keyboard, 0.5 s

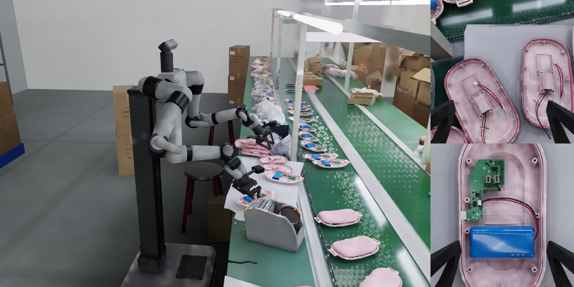R 157 798 1506, 36 90 25, 58 0 -82, 84. L 308 726 1966, 63 74 -21, -32 0 -95, 89. Base. Camera 842, 0 34 94, 100 0 0

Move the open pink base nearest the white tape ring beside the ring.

R> d1 f9 s1
